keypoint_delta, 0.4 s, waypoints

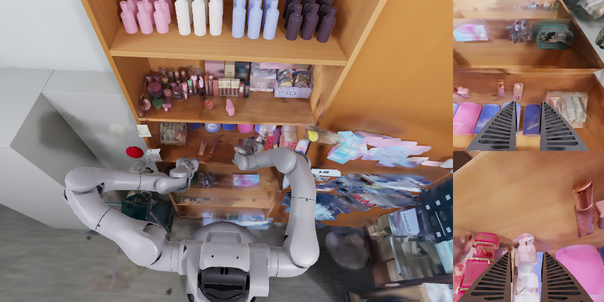R 211 1228 822, 37 63 68, -88 -1 48, 54. L -161 1147 653, 3 70 71, -100 0 4, 43. Camera 1270, 2 85 52, 100 -2 0

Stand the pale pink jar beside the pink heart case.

R502499501485502507512502491 L500500500495500500504500500
